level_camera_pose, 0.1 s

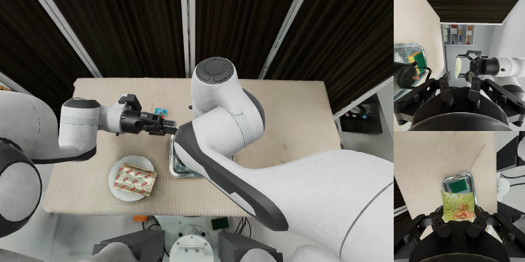R 36 645 244, 1 100 0, -17 0 -99, 77. L -78 640 263, 99 -1 -15, 0 -100 1, 50. Camera 876, 0 93 37, 100 0 0
R509661311501600500483500401077 L480660316599499485500400501050

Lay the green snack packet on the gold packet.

R508660311500600500485500401077 L481660316599499485499400501050
